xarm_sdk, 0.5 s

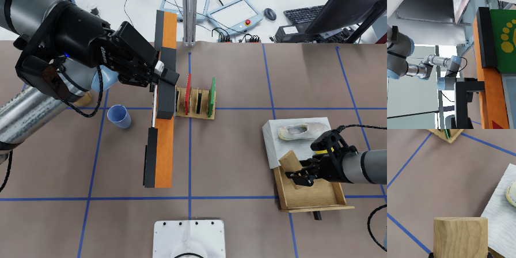R 284 -351 182, 13 32 -94, 56 -80 -20, 66. L 380 29 549, -33 -90 -30, 10 28 -95, 15. Camera 191 -3 820, 35 -2 -94, -2 -100 2
right.set_servo_cartesian([284.0, -350.8, 182.1, -167.9, -16.3, 31.4])
right.set_gripper_position(645)
left.set_servo_cartesian([379.6, 28.8, 548.5, -107.3, 0.0, 160.0])
left.set_gripper_position(149)

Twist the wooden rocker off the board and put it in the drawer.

right.set_servo_cartesian([241.5, -474.0, 137.9, -180.1, -0.1, 2.4])
right.set_gripper_position(261)
left.set_servo_cartesian([379.6, 28.8, 548.4, -107.3, -0.1, 160.0])
left.set_gripper_position(0)
